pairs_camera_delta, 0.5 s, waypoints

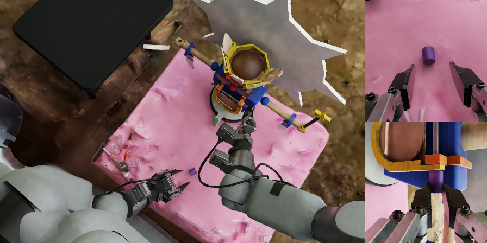R 198 -34 1150, 24 -70 68, 30 -61 -73, 16. L 4 182 1236, 66 -20 73, 50 83 -23, 40. Camera 1275, 0 -26 -97

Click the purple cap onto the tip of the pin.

R: position x=+0 y=+0 z=+0 rotation rx=-0.1 ry=+0.1 rz=+0.0 grip=-16 | L: position x=+19 y=-12 z=+24 rotation rx=+0.3 ry=-0.1 rz=-0.7 grip=-40
